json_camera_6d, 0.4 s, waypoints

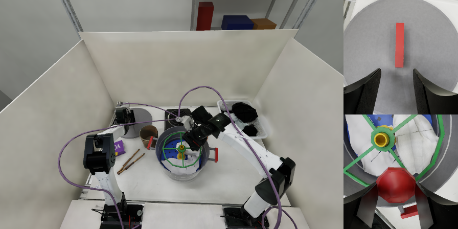R 119 154 726, -36 41 84, 56 -62 55, 56. L -305 38 999, -13 -30 94, 99 -14 9, 49. Camera 873, -2 -65 -76
{"right": {"position": [0.119, 0.154, 0.726], "rotation": [-0.747, -0.665, 0.010, 0.561, -0.623, 0.546], "gripper": 0.056}, "left": {"position": [-0.305, 0.038, 0.999], "rotation": [-0.104, -0.944, -0.314, 0.986, -0.140, 0.094], "gripper": 0.049}}

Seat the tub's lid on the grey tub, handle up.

{"right": {"position": [0.094, 0.157, 0.730], "rotation": [-0.794, -0.605, -0.063, 0.461, -0.666, 0.586], "gripper": 0.039}, "left": {"position": [-0.305, 0.038, 0.999], "rotation": [-0.104, -0.944, -0.314, 0.986, -0.140, 0.094], "gripper": 0.050}}
